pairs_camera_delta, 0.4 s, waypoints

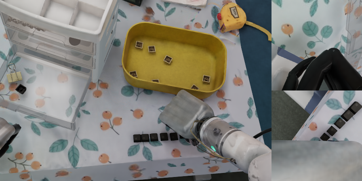R 106 99 895, 1 61 79, -72 -55 43, 15, tips -10 99 110, -27 115 136, -27 80 81, -39 88 64, -56 85 55. L -266 112 837, 24 34 91, 54 -83 16, 0, tips 1 100 104, 23 107 136, 24 80 83, 37 88 66, 53 88 56. Camera 866, 11 -41 -90

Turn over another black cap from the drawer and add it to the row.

R: position x=+72 y=-7 z=+12 rotation rx=+11.6 ry=+18.0 rz=+6.4 grip=-8 thumb thumb_x=+0 thumb_y=+0 thumb_z=+0 | L: position x=+0 y=+0 z=+0 thumb thumb_x=+0 thumb_y=+0 thumb_z=+1 index index_x=+0 index_y=+0 index_z=+0
